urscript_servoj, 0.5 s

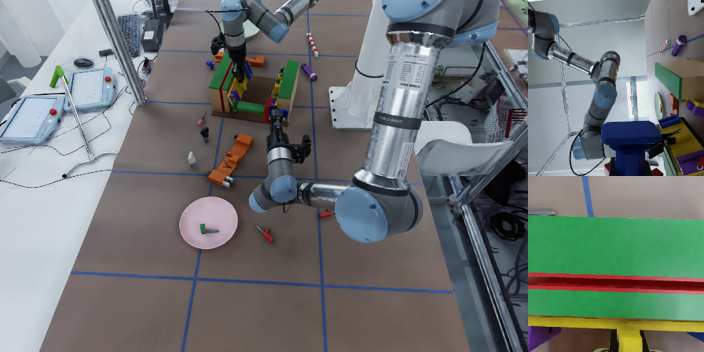R joints 38 -36 78 -95 118 69, 526 -44 121, -4 1 -100, -17 -99 0, 21. L joints -39 -101 -74 -238 -108 66, 379 306 261, 12 -99 5, 7 -4 -100, 26. Camera 377 1112 1026, 3 -58 -82, -100 -4 0
servoj([0.6707, -0.6256, 1.3556, -1.6582, 2.0510, 1.2048]) # right
rq_move(193) # right
servoj([-0.6864, -1.7586, -1.2870, -4.1479, -1.8852, 1.1484]) # left
rq_move(179) # left

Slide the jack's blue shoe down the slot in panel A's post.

servoj([0.6832, -0.6197, 1.4449, -1.7588, 2.0587, 1.1934]) # right
rq_move(254) # right
servoj([-0.5825, -1.6951, -1.4423, -3.9678, -1.6970, 1.2380]) # left
rq_move(254) # left
